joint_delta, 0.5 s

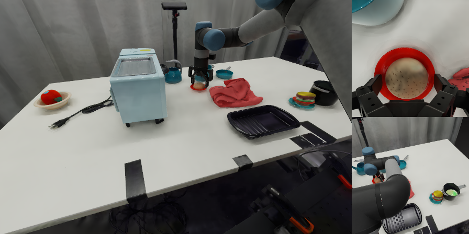R joints -192 -37 61 -114 -90 48, 807 -39 26, 0 0 -100, -86 -50 1, 80. Camera 149 391 379, 74 -31 -60, -40 -91 -3

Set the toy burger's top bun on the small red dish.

R500474479546501500501
